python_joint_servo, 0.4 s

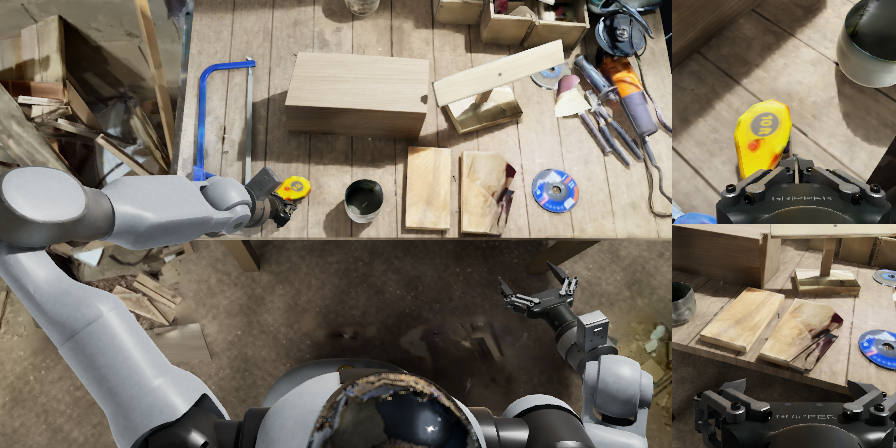R joints -120 72 71 135 19 -32 -37, 306 -337 115, 78 22 -58, 28 -96 2, 102. L joints 138 51 -57 -105 -101 11 -3, 475 134 10, 30 -36 -88, -78 -63 0, 5. Camera 67 42 1169, 30 0 -95, 0 -100 0
right.servo_j([-2.096, 1.252, 1.231, 2.364, 0.330, -0.565, -0.647])
right.gripper.move(0.102)
left.servo_j([2.411, 0.884, -0.993, -1.824, -1.758, 0.193, -0.057])
left.gripper.move(0.005)

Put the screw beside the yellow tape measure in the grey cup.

left.servo_j([2.374, 0.860, -0.977, -1.845, -1.753, 0.212, -0.040])
left.gripper.move(0.000)
